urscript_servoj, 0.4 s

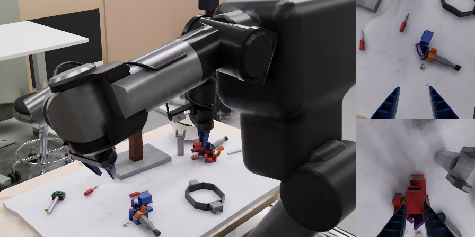R joints -56 -44 60 -75 -64 74 -108, 406 -201 52, 0 1 -100, 87 -50 0, 22. L joints -10 79 -20 -111 -82 -58 -32, 306 269 169, 13 -48 -87, -97 -26 0, 39. Camera -554 884 768, 65 -65 -40, -71 -70 0
servoj([-0.9723, -0.7621, 1.0454, -1.3037, -1.1135, 1.3000, -1.8769]) # right
rq_move(200) # right
servoj([-0.1730, 1.3815, -0.3500, -1.9412, -1.4302, -1.0165, -0.5644]) # left
rq_move(156) # left

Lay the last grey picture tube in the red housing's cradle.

servoj([-0.9734, -0.7587, 1.0469, -1.2997, -1.1125, 1.3007, -1.8769]) # right
rq_move(172) # right
rq_move(158) # left
